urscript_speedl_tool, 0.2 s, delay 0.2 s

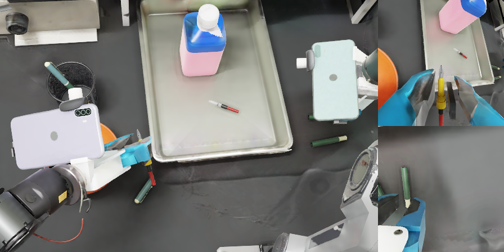R 407 810 367, 5 99 13, 6 -14 99, 24. L -21 730 241, 45 67 59, 83 -56 -1, 6. Camera 866, 9 93 36, 100 -9 0

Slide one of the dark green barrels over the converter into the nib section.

speedl(in_tool([-0.002, 0.001, 0.000, 0.00, 0.00, 0.00]), a=5) # right
rq_move(202) # right
speedl(in_tool([0.000, 0.000, 0.000, 0.00, 0.00, 0.00]), a=5) # left
rq_move(255) # left
